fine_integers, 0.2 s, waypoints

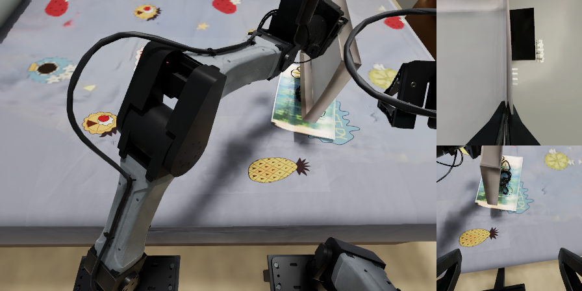R 190 -252 339, 61 -12 -79, -12 -99 5, 98. L 489 -262 262, 53 -84 -13, 2 -13 99, 3. Camera -1 20 559, 50 -1 -87, -1 -100 1
18960,-25191,33926,28809,-1523,9897,9820,48883,-26198,26239,16622,4343,4620,317

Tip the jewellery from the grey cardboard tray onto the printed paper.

18958,-25194,33930,28808,-1522,9896,9820,46229,-25820,27753,18611,2465,5390,0
